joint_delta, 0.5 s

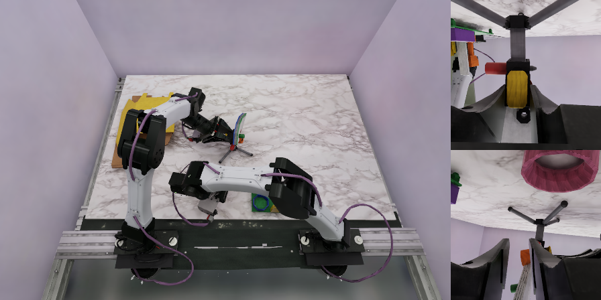R joints 74 131 105 -79 31 -78, 220 31 84, 43 -35 -83, 44 89 -15, 27. L joints -19 126 92 -51 52 -94, 355 21 102, -21 -76 -61, 96 -28 2, 26. Camera -107 49 848, 48 -1 -88, -1 -100 0

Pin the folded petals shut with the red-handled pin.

R450522545504625330499 L500500500500500500474
